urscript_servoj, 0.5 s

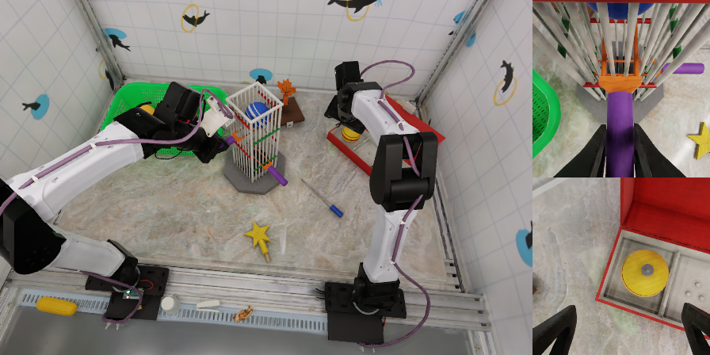R joints 11 117 98 -43 17 35, 502 -262 130, 49 -21 -84, -47 -88 -5, 77. L joints -32 80 68 -40 9 11, 306 87 213, 46 -47 -76, -71 -70 0, 18. Camera -156 -47 829, 52 2 -85, 8 -100 2
servoj([0.1919, 2.0487, 1.7132, -0.7570, 0.2960, 0.6162]) # right
rq_move(51) # right
servoj([-0.5602, 1.3888, 1.1948, -0.6895, 0.1603, 0.1949]) # left
rq_move(208) # left

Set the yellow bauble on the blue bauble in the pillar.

servoj([0.1740, 2.1214, 1.7620, -0.7704, 0.3840, 0.6680]) # right
rq_move(52) # right
rq_move(254) # left
